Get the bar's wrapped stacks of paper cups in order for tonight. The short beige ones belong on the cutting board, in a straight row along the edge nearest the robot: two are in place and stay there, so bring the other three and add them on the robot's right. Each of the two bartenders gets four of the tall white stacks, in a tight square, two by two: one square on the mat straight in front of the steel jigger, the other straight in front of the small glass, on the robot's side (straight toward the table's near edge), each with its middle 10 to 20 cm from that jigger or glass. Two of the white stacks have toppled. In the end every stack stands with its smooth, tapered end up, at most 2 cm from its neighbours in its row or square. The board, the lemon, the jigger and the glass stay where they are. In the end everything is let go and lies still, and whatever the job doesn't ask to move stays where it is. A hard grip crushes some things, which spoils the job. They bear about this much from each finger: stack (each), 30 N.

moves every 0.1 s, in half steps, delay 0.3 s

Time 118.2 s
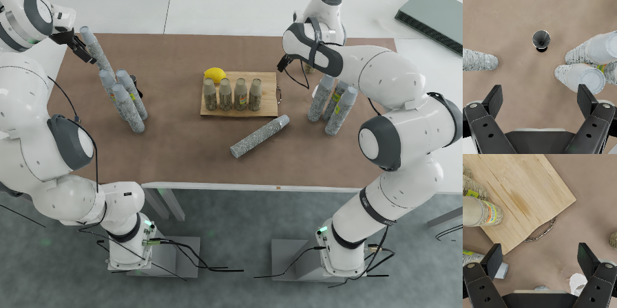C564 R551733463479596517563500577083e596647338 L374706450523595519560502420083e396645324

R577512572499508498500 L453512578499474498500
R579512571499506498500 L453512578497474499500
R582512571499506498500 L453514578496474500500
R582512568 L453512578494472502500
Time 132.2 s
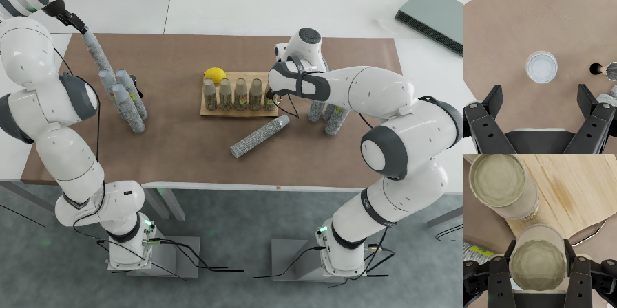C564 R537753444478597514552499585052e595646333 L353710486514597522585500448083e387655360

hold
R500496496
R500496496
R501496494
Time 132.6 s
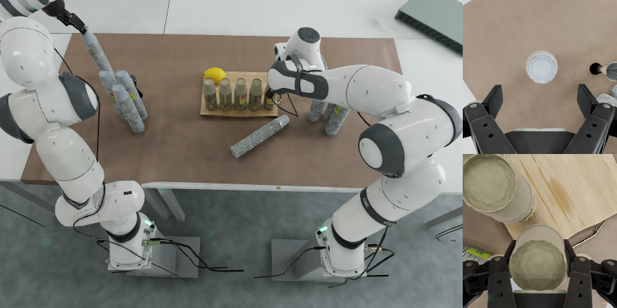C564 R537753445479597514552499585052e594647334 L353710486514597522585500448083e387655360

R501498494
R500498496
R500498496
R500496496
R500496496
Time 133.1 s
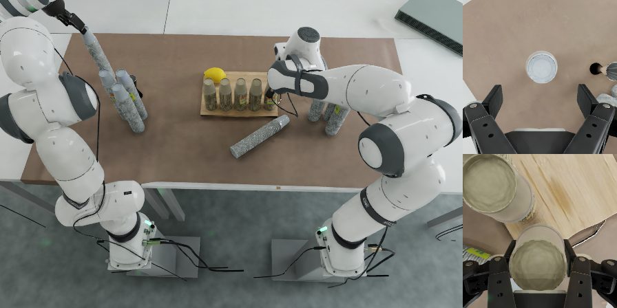C564 R537753445479597513552500585052e594647334 L353710486514597522585500448083e387655360

R500496496
R501496497
R501496497
R501496497
R501496497501500502512
R501496497501500502512
R506474494501498502512
R511454491
R517428482499494498500
R521408477499490498500
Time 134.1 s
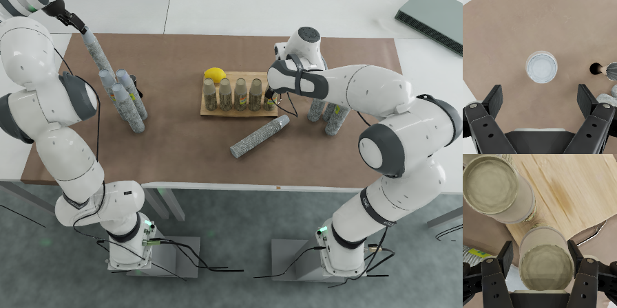C564 R537753445478597514553500585063e595646334 L353710486514597522585500448083e387655360

R519408464498476494500
R519418452498462489500
R514444444500454486500
R510466441501450483500
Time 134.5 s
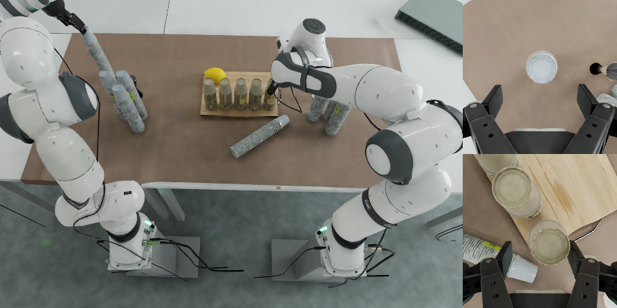C564 R538742442477597511551502586064e597645329 L353710486514597522585500448083e387655360

R503490441502448484519
R497504440502446484519
R493522441503446486519
R490534437506446487507
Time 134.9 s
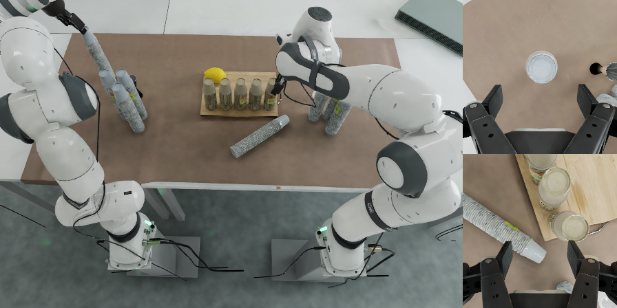C564 R538732433477597505531503595064e601644322 L353710486514597522585500448083e387655360

R490548437506446487500
R491556439506446487500
R493560445507446486500
R494562454507448486500
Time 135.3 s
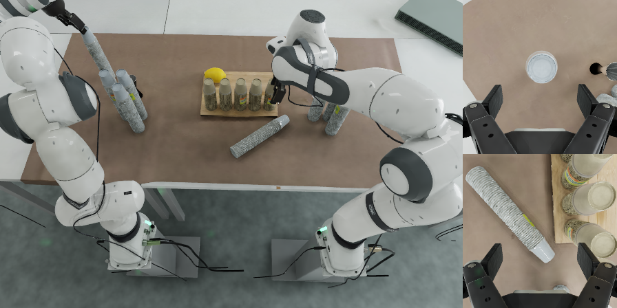C564 R534732424480598498505503600083e602644320 L353710486514597522585500448083e387655360

R494566461509448485500
R492568469512448485500
R490572478514448484500
R491574482514452484500
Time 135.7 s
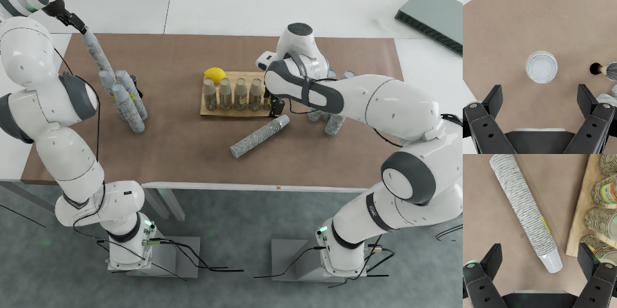C564 R531739415485599494480503598084e601644319 L353710486514597522585500448083e387655360

R492566491512460485500
R494562499510468489500
R497558507508476490500
R498554511509480492500
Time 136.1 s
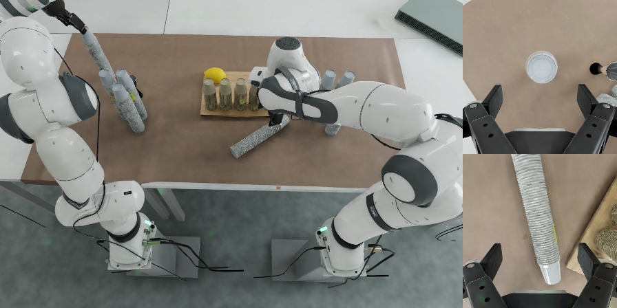C564 R529747409491599494458501591084e601644319 L353710486514597522585500448083e387655360

R499550513509484492500
R498546511509484492500
R498544508507486493500
R498542508507486493500
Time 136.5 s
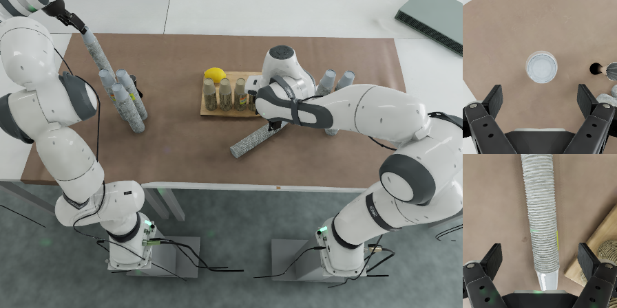C564 R528752407494600495449501586084e600644320 L353710486514597522585500448083e387655360

R498542508507486493500
R499536510507488493500
R499532513506490494500
R499526513506492494500
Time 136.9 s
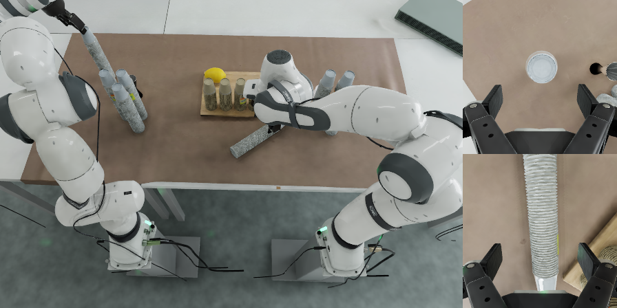C564 R527755407495600496445501584084e599644321 L353710486514597522585500448083e387655360

R500524514506492494500
R500524514506492494500
R500524514506492494500
R498522511504494495500
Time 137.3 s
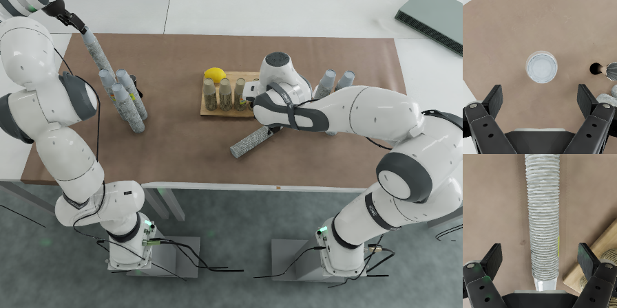C564 R527756406496600496444501583084e598644321 L353710486514597522585500448083e387655360

R500516507
R502508506
R502500503
R502494503
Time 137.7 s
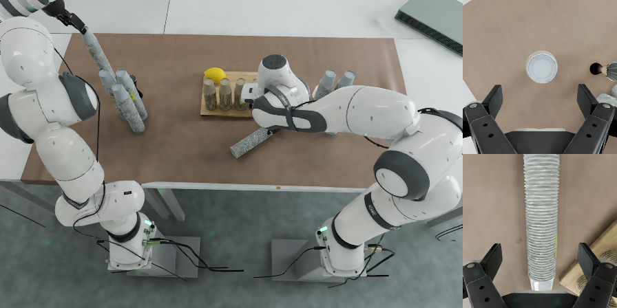C564 R527759407498600498441501581084e597645323 L353710486514597522585500448083e387655360

R500492500
R500492500
R500492500
R500492500
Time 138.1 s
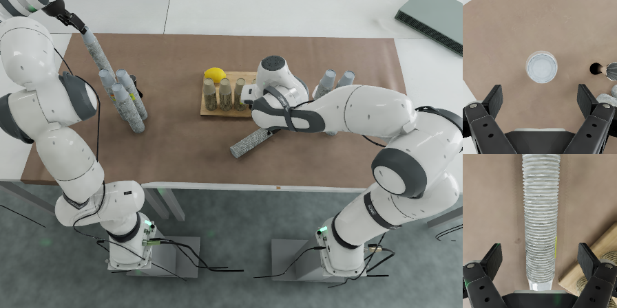C564 R527760408499600498441501581084e597645324 L353710486514597522585500448083e387655360

R500494500
R501494497
R501496497
R502496496
R502498496
R502498496
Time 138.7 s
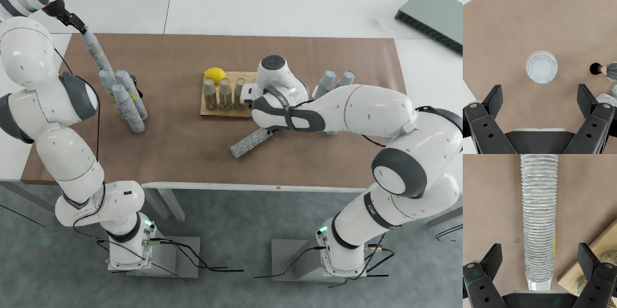C564 R527759409499600499441500581084e597645324 L353710486514597522585500448083e387655360

R502498496
R502498496
R502498496
R502498496
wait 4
R501532497 L504528507
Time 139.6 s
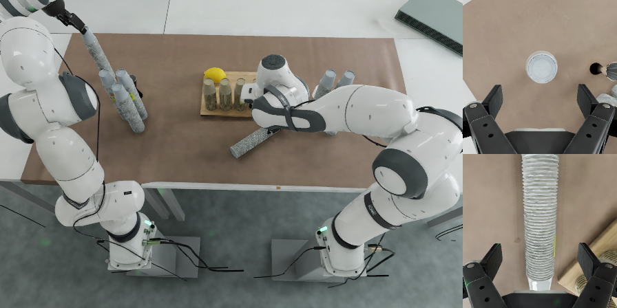C564 R527759408499600498441500581084e597645324 L353710486514597522585500448083e387655360

R499562498 L509556513
R499562498 L508556512
R495580503 L510568515
R493590507 L510572515
R489590509 L511568514
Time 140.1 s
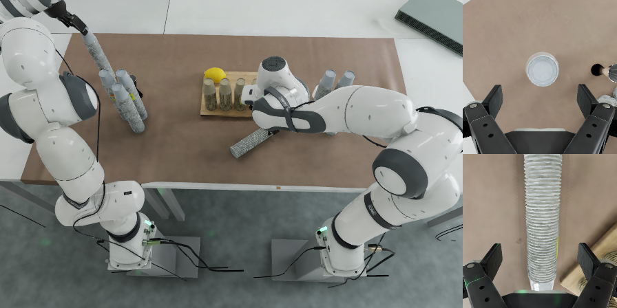C564 R528761407499600498441501581084e597645324 L353714487513597522585500448083e387656360

R489588509 L513562513
R489570509 L511546510
R489554509 L510530508
R490538507 L508516505
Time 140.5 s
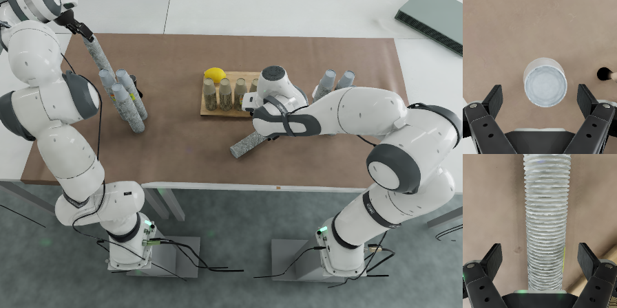C564 R528770407499600498441501581084e594645327 L354724489513597521586500448083e388657362

R490530507 L507508503
R490524507 L507504503
R490522507 L507504503
R492522505 L507504503
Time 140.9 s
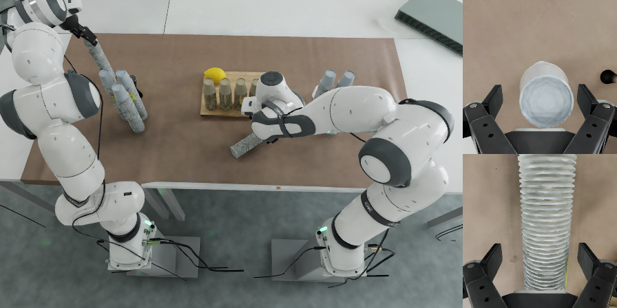C564 R528776407499600498441501581084e591646330 L355729490513597521586500449083e388657363

R492522505 L506504501
R492522505501500502468 L504502502502502499469
R492520505501500502468 L500502500502502499469
R496516505500500500468 L499500498502502499470
R498508504500502500484 L496500498500500500486
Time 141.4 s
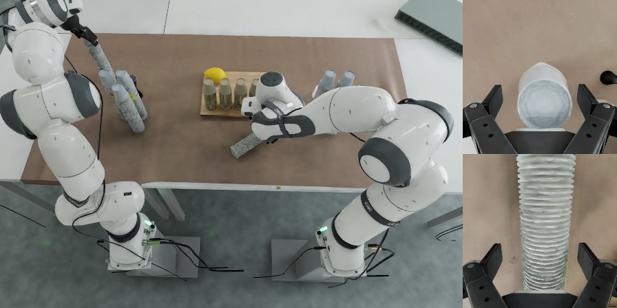C564 R528777407499600498441501581084e591646331 L356730490513597522586500448083e388657363

L496498498
hold
hold
hold
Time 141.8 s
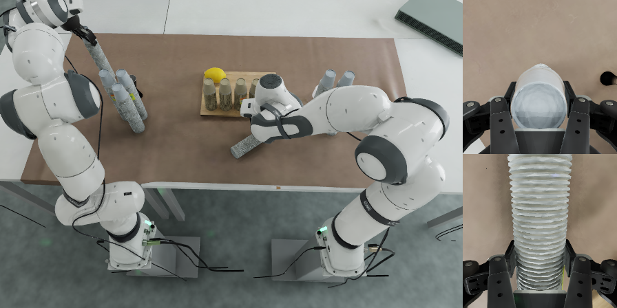C564 R527779408499600499441500581052e590647332 L356730491514597522585500447052e388657363

hold
hold
hold
hold
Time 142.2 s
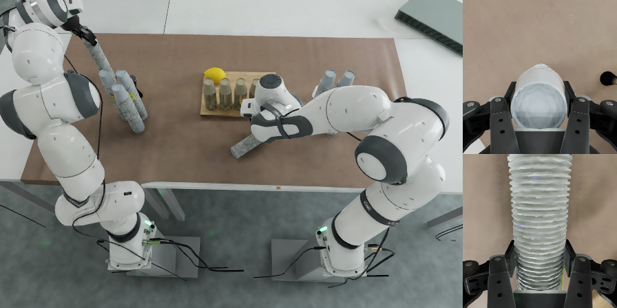C564 R527779408499600499441500581052e590647332 L356730491514597522585500448052e388657363

hold
R499486503 L499484498
R499472503 L502470499
R501448502 L503444498
R501422502 L503422498
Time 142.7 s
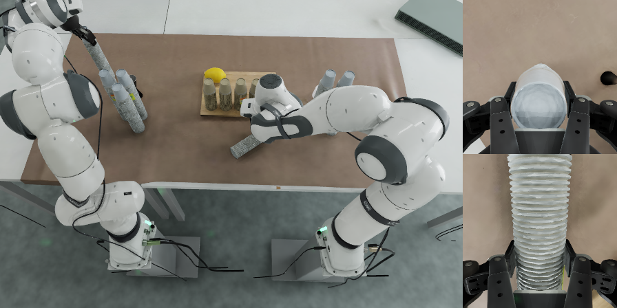C564 R527779408499600499442500581052e590647332 L356730491514597522585500448052e387657363

R502426499 L502432496
R506438494 L501452497
R508454490 L501476497
R510466486 L502490499
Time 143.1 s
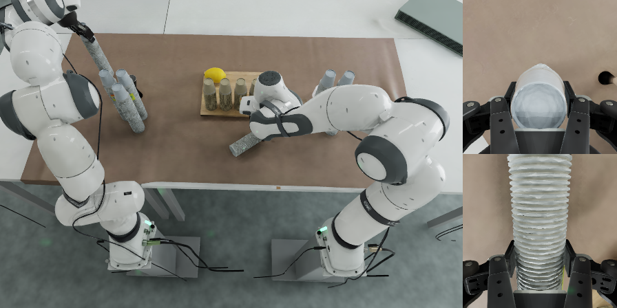C564 R526776409499600498442501582052e590647332 L356724491514596523585500447052e387657363

R510470486 L502494499
R511472488 L502494499
R510472489 L500492500
R509478492 L501494502
